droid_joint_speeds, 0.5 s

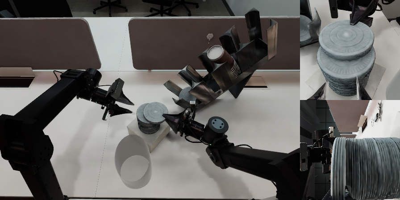R joints 22 87 29 60 -40 89, 318 -52 187, 46 89 0, 0 0 -100, 11. L joints -9 111 96 -70 65 86, 353 86 199, -13 -90 -41, -99 14 0, 35. Camera -16 -3 733, 61 2 -80, 1 -100 -1

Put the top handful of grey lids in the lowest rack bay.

[-0.03, -0.32, 0.05, -0.42, 0.07, -0.12, 1.00, 0.00, -0.01, -0.03, 0.05, -0.01, -0.03, 0.62]
